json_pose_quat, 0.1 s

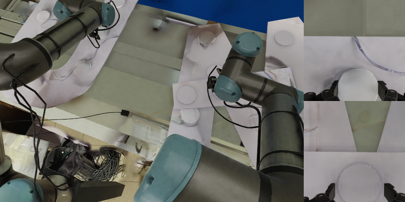R 611 -228 43, 0 1 -100, -39 92 0, 87. L 755 412 15, -1 0 -100, -100 4 1, 72. Camera 198 -141 870, 31 20 -93, 33 -94 -9
{"right": {"position": [0.611, -0.228, 0.043], "rotation": [0.002, -0.199, 0.980, 0.002], "gripper": 0.087}, "left": {"position": [0.755, 0.412, 0.015], "rotation": [0.005, 0.693, -0.721, -0.003], "gripper": 0.072}}

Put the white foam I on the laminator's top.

{"right": {"position": [0.611, -0.228, 0.039]}, "left": {"gripper": 0.061}}
